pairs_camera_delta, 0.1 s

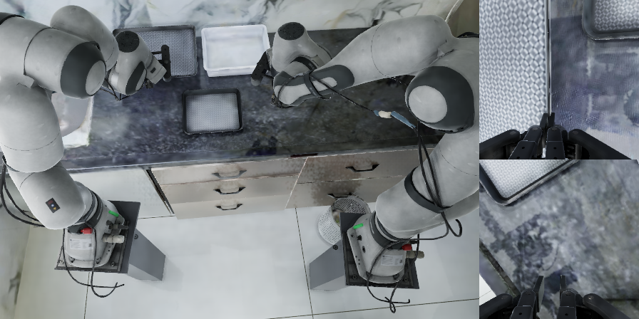R 145 -207 1194, 3 37 93, 44 -84 32, 22. L -338 -321 1297, -5 5 100, 8 100 -4, 5. Camera 1125, 1 -43 -90

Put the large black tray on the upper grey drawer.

R: position x=-36 y=+16 z=+2 rotation rx=+2.6 ry=-0.9 rz=-3.8 grip=-1 | L: position x=-9 y=+10 z=+28 rotation rx=+0.4 ry=+0.1 rz=+0.3 grip=-5
